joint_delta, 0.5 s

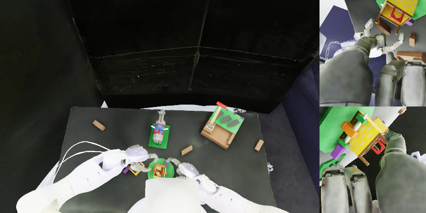R joints 28 -57 19 114 -95 -23 -20, 335 -28 69, 5 79 -60, -99 13 9, 84, tips -53 -55 198, -52 -153 195, -18 -81 94, 4 -77 91, 19 -89 78. L joints 76 -62 -7 113 -97 3 10, 350 61 167, -22 -47 -86, 82 -57 10, 31, tips -44 81 195, -41 120 194, -19 77 97, 5 76 97, 19 85 80. Camera 75 38 1285, 47 -2 -88, -2 -100 1

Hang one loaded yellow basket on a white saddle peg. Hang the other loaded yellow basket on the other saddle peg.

R500500500500500500500502t500499500 L542487446486294561496503t500500500i500500500
